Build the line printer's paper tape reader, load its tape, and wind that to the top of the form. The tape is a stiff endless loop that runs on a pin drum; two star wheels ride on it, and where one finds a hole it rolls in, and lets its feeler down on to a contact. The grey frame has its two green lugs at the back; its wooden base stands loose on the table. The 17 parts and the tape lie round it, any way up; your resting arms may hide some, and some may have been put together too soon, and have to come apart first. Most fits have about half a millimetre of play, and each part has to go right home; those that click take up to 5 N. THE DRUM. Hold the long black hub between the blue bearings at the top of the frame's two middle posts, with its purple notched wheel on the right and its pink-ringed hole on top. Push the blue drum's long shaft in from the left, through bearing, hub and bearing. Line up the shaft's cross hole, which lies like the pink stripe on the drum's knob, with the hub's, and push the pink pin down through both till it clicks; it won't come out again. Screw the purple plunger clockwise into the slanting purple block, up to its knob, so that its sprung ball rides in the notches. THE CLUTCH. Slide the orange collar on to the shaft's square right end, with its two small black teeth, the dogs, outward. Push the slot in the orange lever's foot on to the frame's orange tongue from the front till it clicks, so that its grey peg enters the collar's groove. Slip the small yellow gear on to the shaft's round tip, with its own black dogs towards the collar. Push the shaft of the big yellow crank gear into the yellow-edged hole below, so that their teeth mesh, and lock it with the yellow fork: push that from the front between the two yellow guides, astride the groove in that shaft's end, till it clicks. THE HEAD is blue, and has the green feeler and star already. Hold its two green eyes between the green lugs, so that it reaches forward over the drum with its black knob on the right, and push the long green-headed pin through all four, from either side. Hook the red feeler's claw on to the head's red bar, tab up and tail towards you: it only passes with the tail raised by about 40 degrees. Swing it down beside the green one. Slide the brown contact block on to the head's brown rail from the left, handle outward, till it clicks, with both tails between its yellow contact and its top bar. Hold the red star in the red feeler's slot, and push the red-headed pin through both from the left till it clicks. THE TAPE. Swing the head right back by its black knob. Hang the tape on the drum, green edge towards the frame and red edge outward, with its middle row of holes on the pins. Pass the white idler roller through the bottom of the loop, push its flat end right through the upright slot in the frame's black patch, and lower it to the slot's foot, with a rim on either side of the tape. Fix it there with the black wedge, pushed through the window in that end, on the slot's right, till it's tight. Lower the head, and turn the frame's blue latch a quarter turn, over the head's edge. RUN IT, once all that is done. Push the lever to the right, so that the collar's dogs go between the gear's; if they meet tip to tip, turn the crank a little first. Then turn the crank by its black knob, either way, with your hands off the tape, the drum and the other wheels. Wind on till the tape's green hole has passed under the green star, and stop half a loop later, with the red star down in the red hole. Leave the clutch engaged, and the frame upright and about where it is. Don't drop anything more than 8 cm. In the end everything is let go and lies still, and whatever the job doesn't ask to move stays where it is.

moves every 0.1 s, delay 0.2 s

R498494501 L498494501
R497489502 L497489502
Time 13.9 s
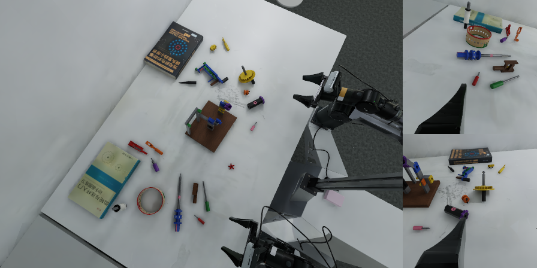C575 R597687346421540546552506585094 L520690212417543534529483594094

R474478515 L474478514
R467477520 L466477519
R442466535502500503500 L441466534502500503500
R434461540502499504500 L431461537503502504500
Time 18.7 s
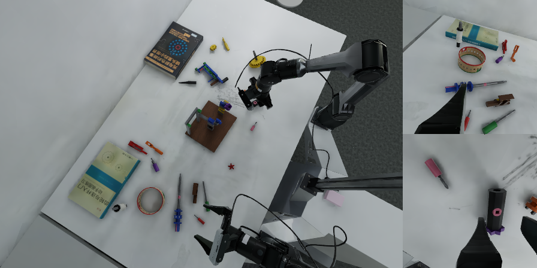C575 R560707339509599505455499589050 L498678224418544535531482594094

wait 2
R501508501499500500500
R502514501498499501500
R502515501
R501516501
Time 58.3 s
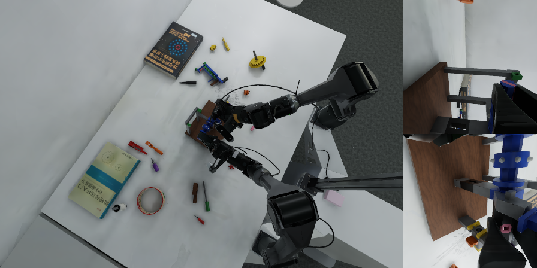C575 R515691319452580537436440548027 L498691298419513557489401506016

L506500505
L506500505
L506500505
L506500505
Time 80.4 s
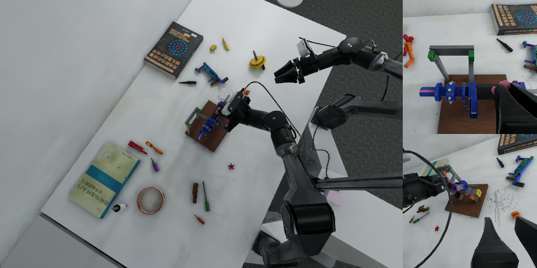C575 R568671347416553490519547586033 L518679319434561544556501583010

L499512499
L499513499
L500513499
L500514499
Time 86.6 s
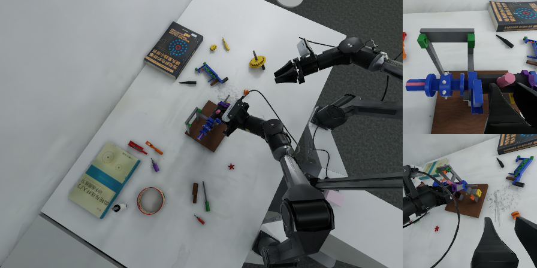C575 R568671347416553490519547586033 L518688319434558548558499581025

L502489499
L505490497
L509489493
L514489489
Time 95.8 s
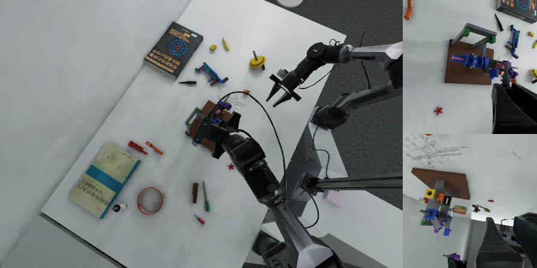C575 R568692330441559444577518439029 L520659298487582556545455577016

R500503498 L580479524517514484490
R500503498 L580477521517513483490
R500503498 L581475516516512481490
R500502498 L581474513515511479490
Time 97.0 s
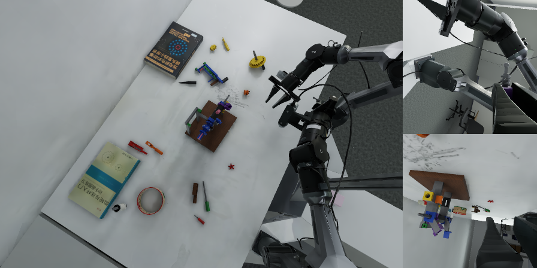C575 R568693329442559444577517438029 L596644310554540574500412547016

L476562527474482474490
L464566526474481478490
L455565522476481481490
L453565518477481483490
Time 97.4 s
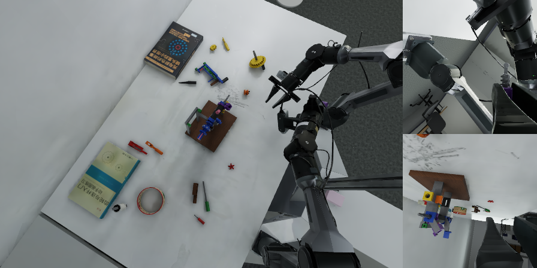C575 R568693329442559444577517438029 L590665319551545573463435566016

L452564513478482483490
L454563508478482483490
L459556503481484484490
L464549500483485485490
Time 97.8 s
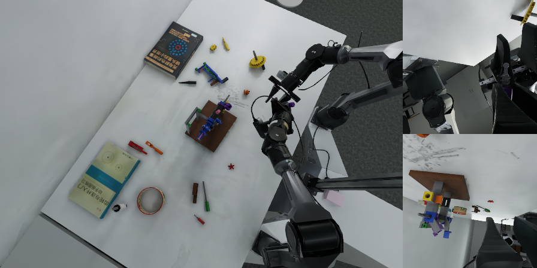C575 R568693329442559444577517438029 L573686323544555571439460569016

L472538498487488487490
L478531497489490489490
L485522497493493491490
L490516498495495493490
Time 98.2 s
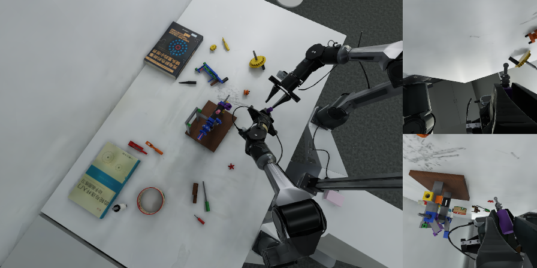C575 R568693329442559444577517438029 L563699323541561568426478564016

L495509498497497495490
L499504499498498496490
L501501499499499497490
hold
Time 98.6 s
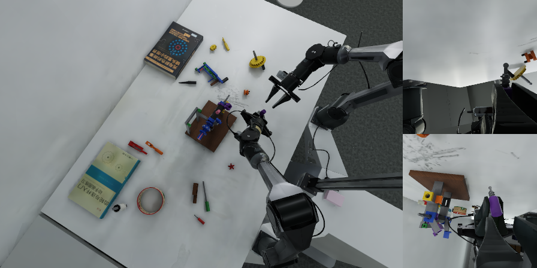C575 R568693329442559444577517438029 L561703323541562567424482562016

hold
hold
hold
hold
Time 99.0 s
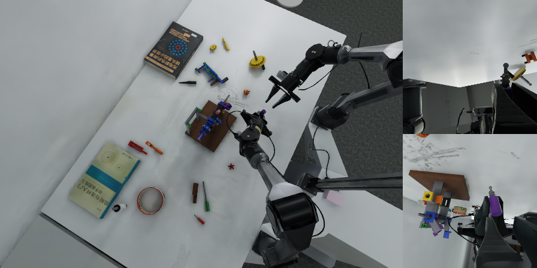C575 R568693329442559444577517438029 L562702323541561567424483562016

hold
hold
R496503495502499500500
R493506491505499500500
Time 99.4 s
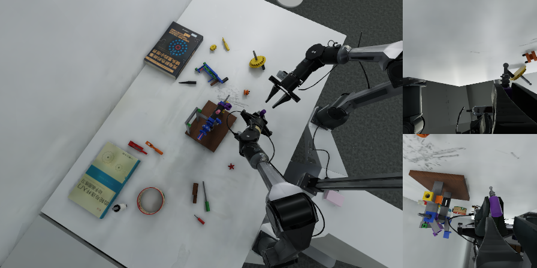C575 R568693329442559444577517438029 L562702323542561567423484562016

R493506491505499500500
R493505493504500500500
R493504495
R494504495
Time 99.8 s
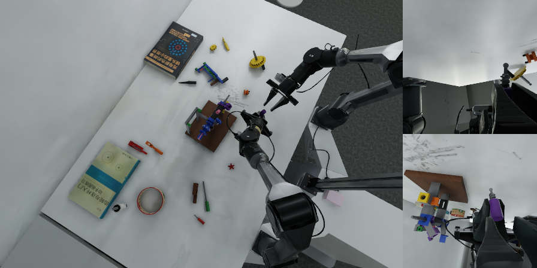C575 R566695326444562445578518440029 L562703323542561567423484562016

R494504496
R496504497
R496504497
R495505496
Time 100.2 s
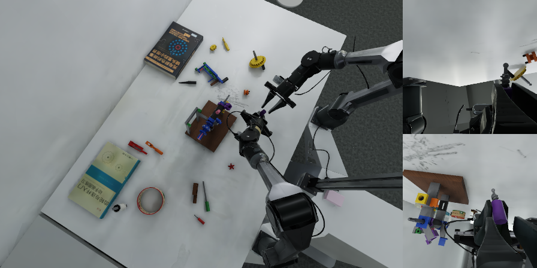C575 R564696324443562446577518439029 L562703323542561567423484562016

R496504496
R497503498
hold
R499501500501499501478
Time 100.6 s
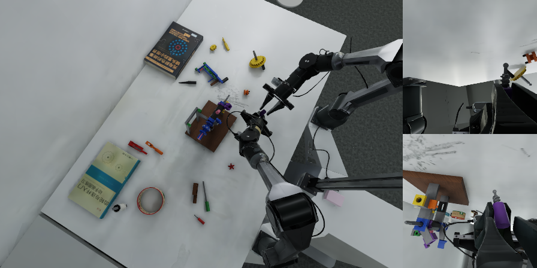C575 R563698323443562446577518439029 L562703323542561567423484562016

R500500500501499501478
R500500500501499501490
R500500501501499501491
R500500501501499501491
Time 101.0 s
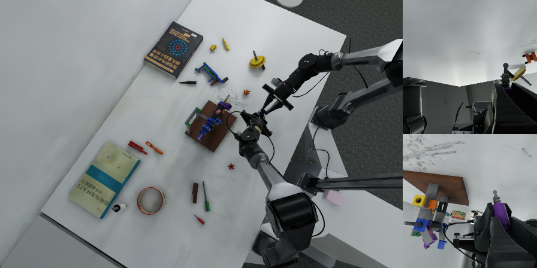C575 R563698323443562446577518439016 L562703323541561567423484562016

R500500501501499501491
hold
hold
hold
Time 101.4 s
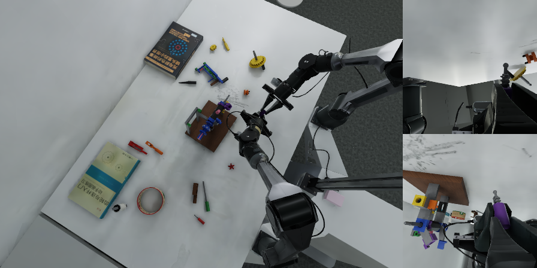C575 R563698323443562446577519440016 L561703323541561567423484562016

hold
L500500500500500500514
L500500500500500500514
L500500500500500500511
hold
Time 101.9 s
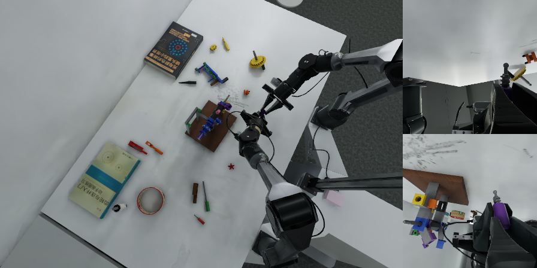C575 R563698323443562446578521442016 L561703323541561567423484562029

hold
hold
hold
L499498497
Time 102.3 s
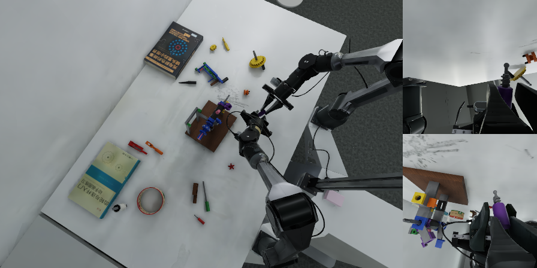C575 R563698323443562446578521441016 L561703323541561567423484562029

L497495495
L495492491
L492486488
L491484485
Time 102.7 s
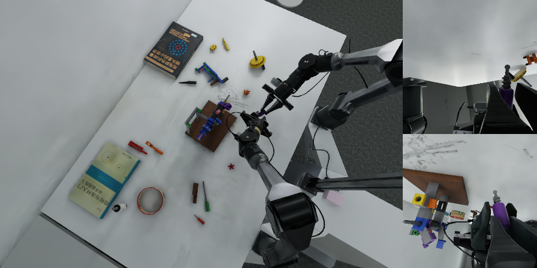C575 R563698323443562446578520441016 L561702321542561567422486561029

L490484484
L493489489
L496493494
L499496497
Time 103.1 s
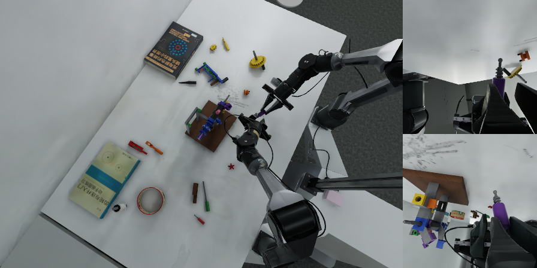C575 R563698323443562446578520441016 L558698317542561568422486561029

L500497498
L499497499
L499496499
L499497499
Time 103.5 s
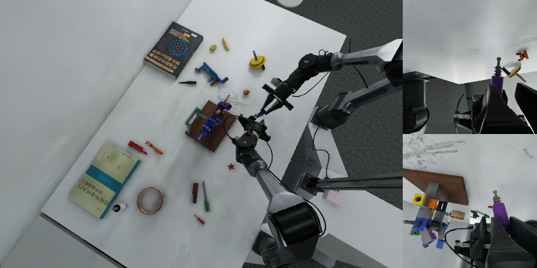C575 R563698323443562446578520441016 L558698317542561567422486561029

L500498499
hold
hold
hold
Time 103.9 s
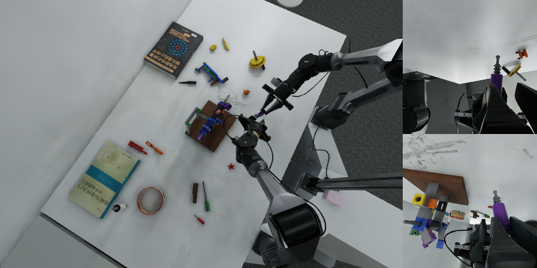C575 R563698323443562446578520441016 L558697317542561567423485562029

hold
R500499497503497499490 L496495495
R500499495506493497490 L493490490500500499500
R498497493512489496490 L486484482
R496495494518487495490 L480480476500498499500
R489487496526486498490 L470480469501495500500
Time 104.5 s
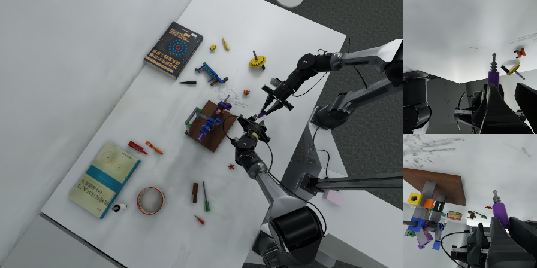C575 R563698321449565444582519447016 L556694314542561568423485562029

R482479498531486501490 L463481465501493500500
R471464499535488508490 L455483460502490501500
R462451499536491514490 L451484456503489501500
R459442496531495520490 L450485452504487502500
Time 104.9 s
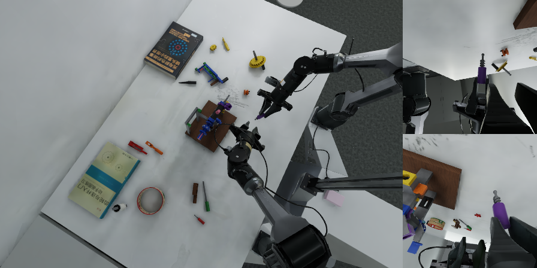C575 R558691318460583460591532474016 L542687301535559573417484553029

R458437494525497524490 L451486449505486503500
R461443493518498524490 L455488446505484504500
R463449493513498523490 L458488444506483504500
R469470500508499517490 L463489442507482505500
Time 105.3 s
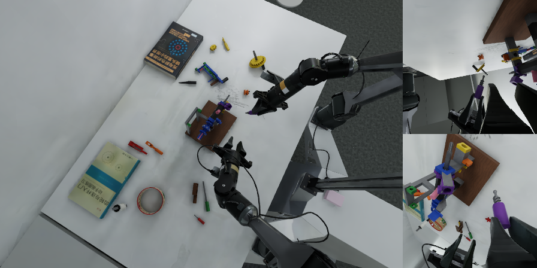C575 R547677316447582479585552490016 L527682285522557579411480540029

R474488506505500511490 L466488441507481505500
R479500509502501507490 L473490444507481506500
R482505509502500505490 L479491448506482506500
R487500507501500505490 L486493457506484506500
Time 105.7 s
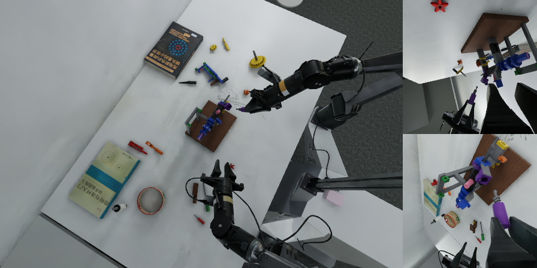C575 R539672316439578484579561495016 L515679265501553585406472518029

R491497504500500504490 L489495463505486505500
R494496502500500504490 L493496479504491504500
R494495502500500503490 L497497491503496502500
R495495501500501503490 L498497499
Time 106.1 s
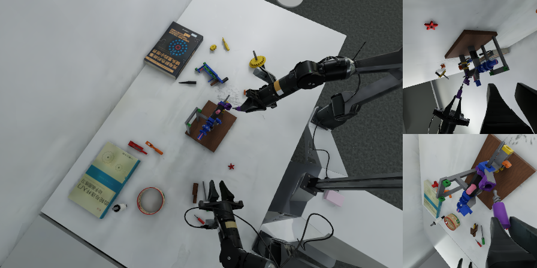C575 R537673317438577484578562496016 L511678251483549586406467501029

R495495502500501503490 L498497501
R495495501500501503490 L498497501
R496496501 L498498501
R498497500 L498498501
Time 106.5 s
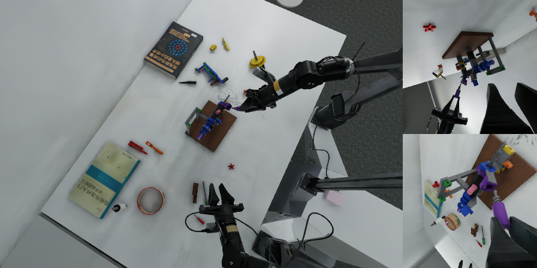C575 R537673317437576484577563495016 L511677251483548586406466500029

R499498500
hold
hold
hold
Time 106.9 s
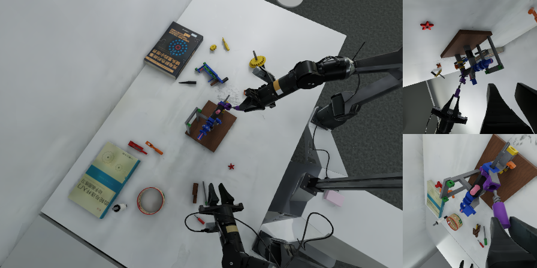C575 R536673317436575484577564495016 L511677251482547587406466499029

hold
R499499501501499501490
hold
hold
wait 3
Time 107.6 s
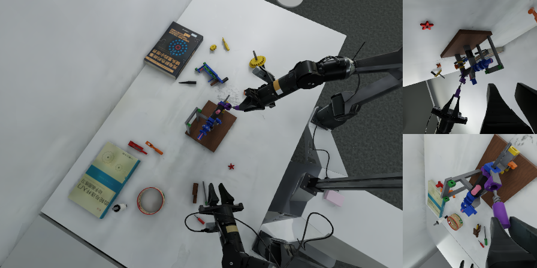C575 R536672318436575485576564496016 L511677251482547587406466499029

R499501501
R499502501
R498503501
R498504501
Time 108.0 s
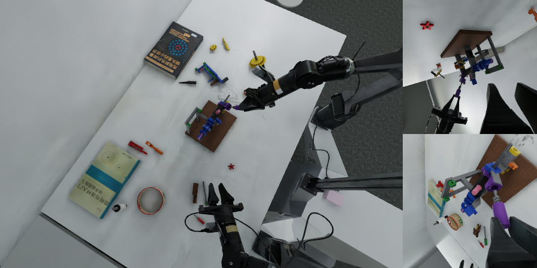C575 R536672318435575485576565496016 L511677251482547587406466499029

R498505501
R498505501
R497506502
R496507503
